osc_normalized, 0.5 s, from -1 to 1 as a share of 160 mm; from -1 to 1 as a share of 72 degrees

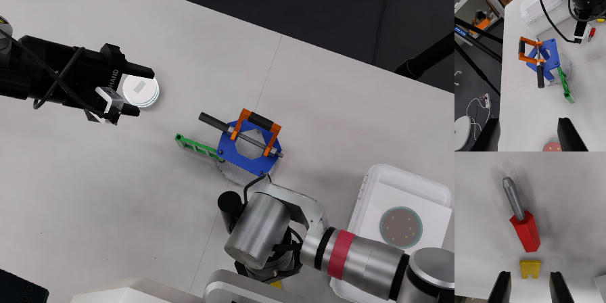R 123 -86 32, -31 -25 -92, 63 -77 0, 38. L 337 234 222, 22 -80 -55, -86 11 -50, 58. Camera 165 19 1067, 15 5 -99, 33 -94 0

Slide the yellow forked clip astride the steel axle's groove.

[-0.009, -0.009, -0.034, 0.000, 0.000, 0.000, 0.10, 0.000, 0.000, 0.000, 0.000, 0.000, 0.000, -0.33]
